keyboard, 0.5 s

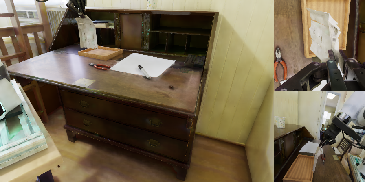R -277 66 954, 18 91 37, 41 -42 81, 9. Camera 302, 0 47 88, 100 -1 0

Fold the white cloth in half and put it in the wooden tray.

> d9 f9 w18 x9
